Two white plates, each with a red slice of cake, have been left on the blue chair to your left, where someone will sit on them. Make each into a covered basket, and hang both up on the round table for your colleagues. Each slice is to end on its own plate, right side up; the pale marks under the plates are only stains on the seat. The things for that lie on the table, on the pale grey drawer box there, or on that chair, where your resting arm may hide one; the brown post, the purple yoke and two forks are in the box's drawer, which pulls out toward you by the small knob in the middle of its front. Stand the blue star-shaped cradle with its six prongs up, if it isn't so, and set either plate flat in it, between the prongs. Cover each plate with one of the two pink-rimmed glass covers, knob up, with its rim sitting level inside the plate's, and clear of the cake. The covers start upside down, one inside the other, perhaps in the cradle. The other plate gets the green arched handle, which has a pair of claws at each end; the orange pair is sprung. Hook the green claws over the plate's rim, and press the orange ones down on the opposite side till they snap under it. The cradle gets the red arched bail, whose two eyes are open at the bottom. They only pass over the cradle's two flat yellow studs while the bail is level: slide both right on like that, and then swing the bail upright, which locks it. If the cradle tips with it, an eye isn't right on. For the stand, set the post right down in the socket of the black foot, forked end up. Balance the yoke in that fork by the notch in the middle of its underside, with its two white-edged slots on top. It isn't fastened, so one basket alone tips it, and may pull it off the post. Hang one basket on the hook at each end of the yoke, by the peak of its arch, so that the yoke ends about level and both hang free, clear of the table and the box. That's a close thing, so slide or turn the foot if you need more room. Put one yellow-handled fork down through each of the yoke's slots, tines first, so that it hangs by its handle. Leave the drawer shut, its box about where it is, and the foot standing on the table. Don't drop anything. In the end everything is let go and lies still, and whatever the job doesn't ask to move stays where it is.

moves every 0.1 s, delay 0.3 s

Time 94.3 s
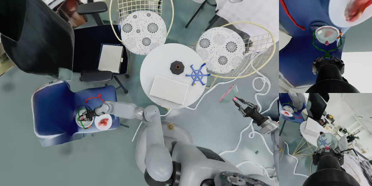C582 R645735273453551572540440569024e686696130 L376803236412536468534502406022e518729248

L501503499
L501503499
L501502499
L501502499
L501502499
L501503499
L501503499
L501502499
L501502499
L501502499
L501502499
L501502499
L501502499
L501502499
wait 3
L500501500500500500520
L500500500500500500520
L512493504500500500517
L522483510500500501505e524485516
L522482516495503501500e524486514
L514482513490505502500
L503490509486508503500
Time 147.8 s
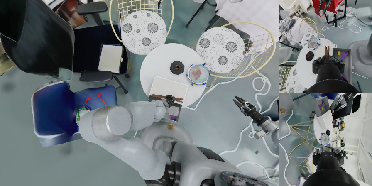C582 R646735274454551573474414543042e699657140 L555744274552581526492535407019e469608242

L493481528500496482490
L497484529499498482490
L499485532499499482490
L502487537499500483490
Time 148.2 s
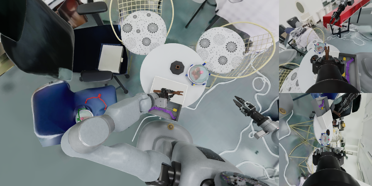C582 R646735274454551573474414543042e699657140 L553736283569567527504533406019e455614232

L505488538499502484490
L503492528500501489490e491532508
L503495528499501490490e495532511
L509494531498503487490
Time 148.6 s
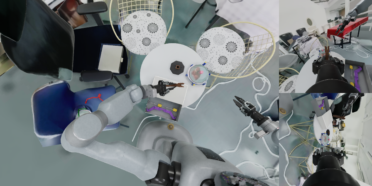C582 R646735274454551573474414543042e699657140 L555729295586544524513527404019e448628234

L506496531499502490490
L508501530498503490490e512527526
L511504532497504487490e516539530
L506503529499502490490
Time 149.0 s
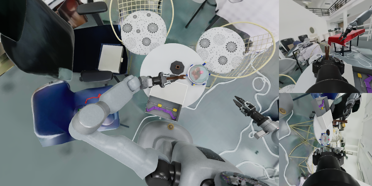C582 R646735274454551573474414543042e699657140 L558726306594529520514521403019e449640242

L508504529498502491490
L512506532496504487490
L509507526497503491490e513545514
L505505528498501492490
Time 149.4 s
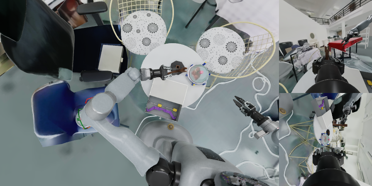C582 R646735274454551573474414543042e699657140 L562727316598513514512514402019e455652252

L508502526498501490490
L510507522498501492490
L505504519498501494490
L504505515498501495490e515526505
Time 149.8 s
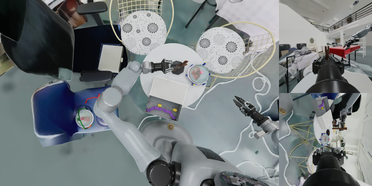C582 R646735274454551573474414543042e699657140 L567728326600498509509507401019e462668259

L504507512499500496490e513523503
L502507509499500497490
L502505507
L502505507500500498490
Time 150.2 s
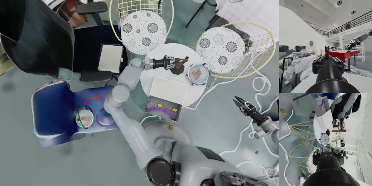C582 R646735274454551573474414543042e699657140 L570731332599490507507503400019e470679263

L503505505
L503506505499500498490
L502503505
L502504503
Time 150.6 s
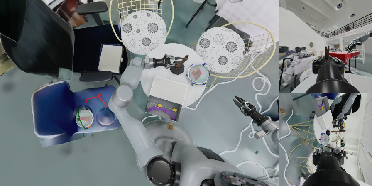C582 R646735274454551573474414543042e699657140 L571733335599486507507502400019e474684265

L501501502
hold
hold
hold
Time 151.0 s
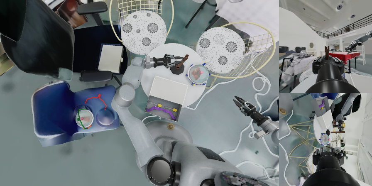C582 R646735274454551573474414543042e699657140 L571734336599485507507501400019e477687265

R489502511505494497500
R479503521510489494500
R475504525511487493500
R477505524511487493500
R477505524511488494495
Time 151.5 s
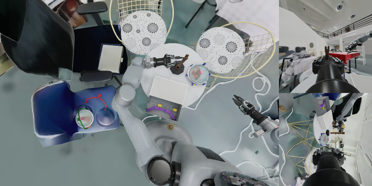C582 R643735277452548573469412537042e701658144 L571734336599485507507501400019e477687265

R477505523511488494495
R477505523511488493494
R479505523511488493500
R479504522511488493500
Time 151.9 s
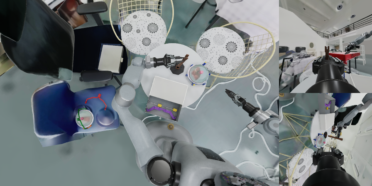C582 R632736287442541571455412514040e704661160 L571734336599485507507501400019e477687265

R480504522511488493500
R479503521511487493500e497515531
R480503522511488493500e496516530
R480503522511488493494
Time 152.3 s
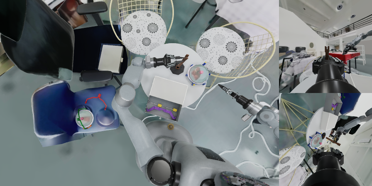C582 R622737296434536566445417490036e705665175 L571734336599485507507501400019e477687265

R479503521511488493494
R481501521511488493494
R481500521512488493500
R481500522512488493500
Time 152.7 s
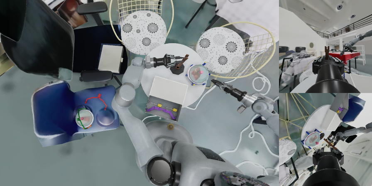C582 R613739304425533558441427466033e703670188 L571734336599485507507501400019e477687265

R481501521511488493500
R482500521511488492500
R482501520511488492500e485508529
R481500520511488493500e484509529
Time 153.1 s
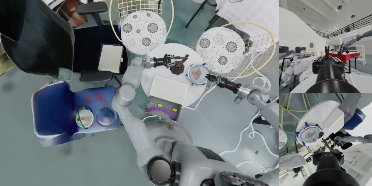C582 R604739312419532549443441443029e699672202 L571734336599485507507501400019e477687265

R481501520511488493500
R481501520512488493500
R482500520512488493500
R483502519511488492500
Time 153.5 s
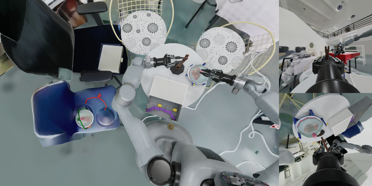C582 R596739319414534538450458425029e693674214 L571734336599485507507501400018e477687265

R483501520511488492500
R490499513506493495500
R492500511505495496500
R491502511507493495500
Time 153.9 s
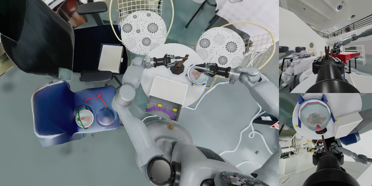C582 R588740325412537529460474412029e685675225 L571734336599485507507501400018e477687265

R486500511507492495500
R494500507504496497500
R497500506503497497500
R495502505503496497500
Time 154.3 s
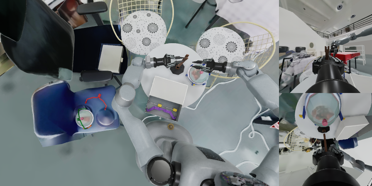C582 R582740330412542522470488405029e678674234 L571734336599485507507501400018e477687265

R492499506504496498500
R495500505503497498500
R497500504502497498500
R495500504503497498500
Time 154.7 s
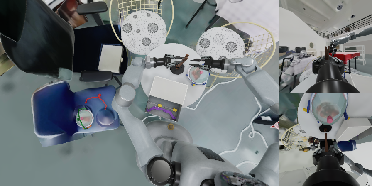C582 R580740333412544520475494403029e674673237 L571734336599485507507501400018e477687265

R495501505503497498500
R496500504502497498500
R498500502
hold
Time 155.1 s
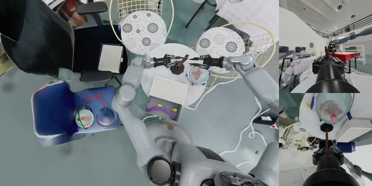C582 R578740334413545518479498402029e671673240 L571734336599485507507501400018e477687265

hold
hold
hold
hold
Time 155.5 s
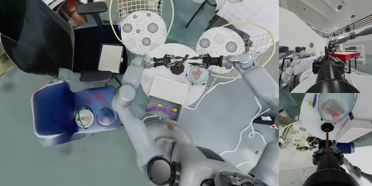C582 R578740335413546516481500402029e669672241 L571734336599485507507501400018e477687265

hold
R493503501500500499500
R488506502500500498500
R486506501499500498500
R489505501499500498500
R493504502
R495504502
R496504502500500499500
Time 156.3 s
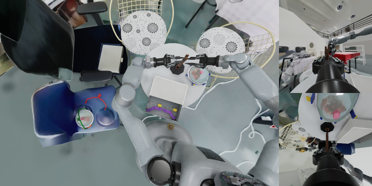C582 R573742335414549516481500402029e667673243 L571734336599485507507501400018e477687265

R495505500
R495504501
R496504501
R496504500
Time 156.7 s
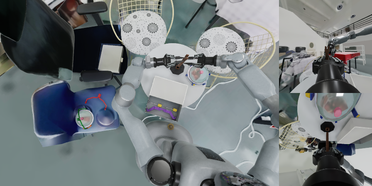C582 R571743336415550516482500402029e665673244 L571734336599485507507501400018e477687265

R498503500500500499471
R500502500500500499471
R500500500500500500482
R500500500500500500484
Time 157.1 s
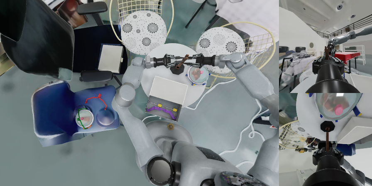C582 R569744336415550516482500402029e664673245 L571734336599485507507501400018e477687265

R500500500500500500484
R500500500500500500484
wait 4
L500500500500500499518
L500500500500500500518
L489503499500500500515
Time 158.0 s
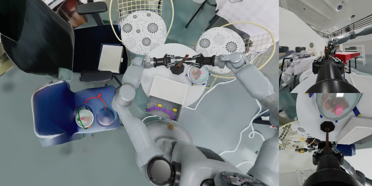C582 R569744336415550516482500402017e664673245 L571734336599485507507501400018e477687265

L477504498500500500505
R499502500499503501490 L465506499498499502500
R499503501499506501490 L461504499497498503500
R499504499498506501490 L462503498498498503500
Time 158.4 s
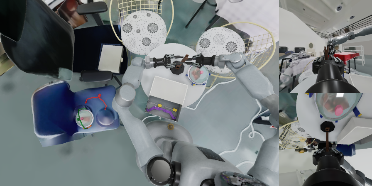C582 R569744336415550516482500402016e664673245 L571734335599484505506501400034e477688265

R499501498499503501490 L464500493495498506500
L465498490492497508500
L467496489493497507500
L471499485494497507500
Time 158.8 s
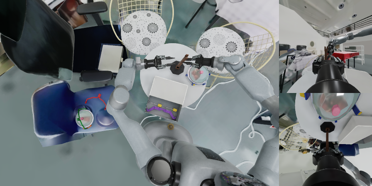C582 R569746337416550521476499403016e666674243 L555736334599489508508497400035e469685260

L470498484494496507500e473471480
L467498484494495506500
L468501482495495506500
L468501482496494505500
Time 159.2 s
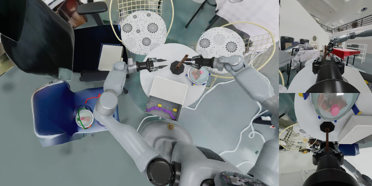C582 R569746336416550521475499403016e666674243 L541735330599501514514489402035e456674253

L468499483497494505500
L469500482497494505500
L469499483497493505500
L469500482497493505500
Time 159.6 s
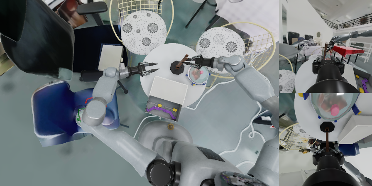C582 R569745337416550521475499403016e666674243 L527735323597511521523484404035e446665242

L470499481498493506500
L470499481498492506500
L470498482498492505500
L470499481498492506500
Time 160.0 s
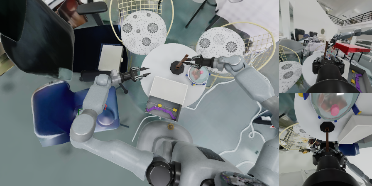C582 R569745337416550521475499403016e666674243 L514735317593521530534483407035e437661226

L470497482499492507500
L471496482499492506500
L472497483499491507500
L471497483499491508500
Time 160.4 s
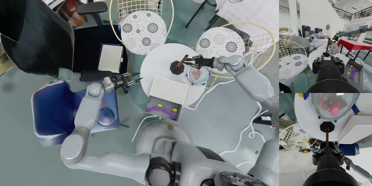C582 R569745337416550521475499403016e666674243 L500736309586531539546484413035e431661205

L473496482500492507500
L472497482500491507500e507511452
L473499481499491508500e509510455
L477496485499493507500
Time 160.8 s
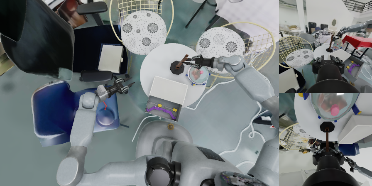C582 R569745337416550521475499403016e666674243 L487736302577542549558488419035e431664184

L487497491500496504500
L488499492500496504500
L487500491499496504500
L488498492499496504500
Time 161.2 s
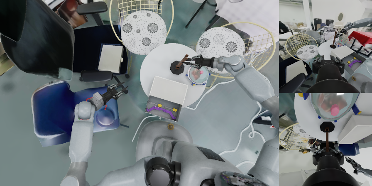C582 R569745337416550521475499403016e666674243 L477735295566550556567494426035e433666169

L490499493500497504500
L493499494500498502500
L494500495500498502500
L494501496500498502500
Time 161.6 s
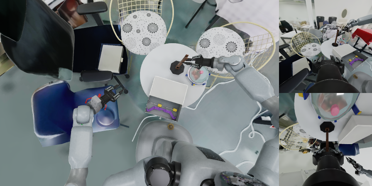C582 R569745337416550521475499403016e666674243 L472735292560554559571497430035e435666163

L495500496499498502500
L494500496
L495500497500498501500
L495501497
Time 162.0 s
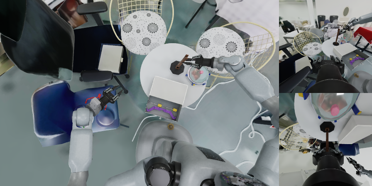C582 R569745337416550521475499403016e666674243 L470735290558556560573499431035e436665160

L497500498
hold
hold
hold
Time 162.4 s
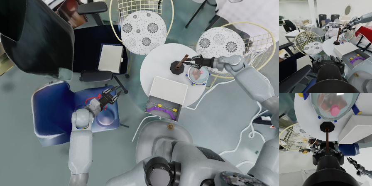C582 R569745337416550521475499403016e666674243 L468735289555557561574499433035e437665158

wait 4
R500504500499500499490
R499508500
R499510500499500498490
R499511499
R500510500
R500510500
R499510501
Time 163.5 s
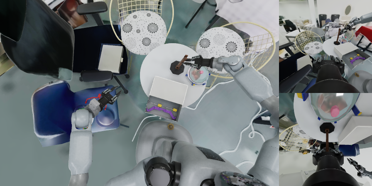C582 R569747337416551521475498403016e666674243 L468735289555557561575499433035e437665158

R500508499500496499490
R501507497500491499490
R502508499500498499490
R503509502500507499490
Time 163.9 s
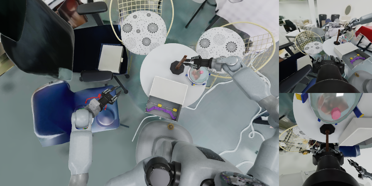C582 R569751337417551521475498403016e664676244 L468735289555557561575499433035e437665158

R502510497499510499490
R502511497498510498490
R502513495498501498490
R502516494499493498490
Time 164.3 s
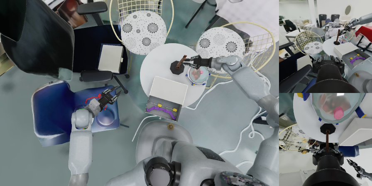C582 R568751338416550522475500403016e663676244 L468735289555557561574499433035e437665158

R503516496499494498490
R503518497498498498490
R504520496498500497490
R504520495498501497490
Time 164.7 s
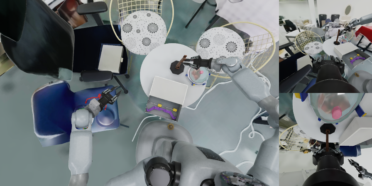C582 R568751338416549522474500403016e664677244 L468735289555557561574499433035e437665158

R505522494498500497490
R500500500500500500490
R500500500
R500503499
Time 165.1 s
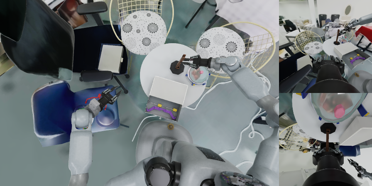C582 R567751338415548522475500403016e663677244 L468735289555557561574499433035e437665158

R501503499
R501503499
R500500499
R500496499
